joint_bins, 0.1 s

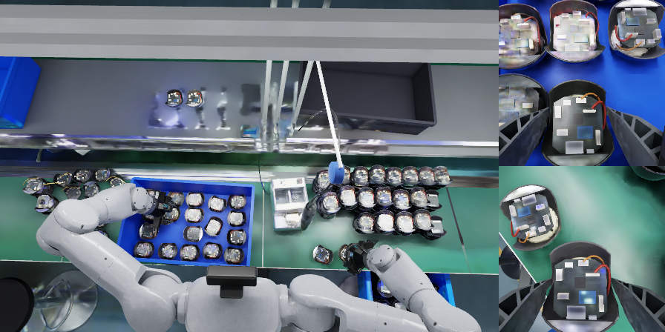R joints -62 26 3 -115 42 3 25, 151 -424 44, 17 21 -96, 79 -61 0, 65. L joints 148 41 -88 -99 -47 -14 -26, 302 304 24, -2 -36 -93, -100 5 0, 64. Camera 71 -45 1254, 35 2 -94, 2 -100 -1

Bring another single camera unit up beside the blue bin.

128 132 129 126 129 127 130 153 128 128 129 127 129 128 129 154
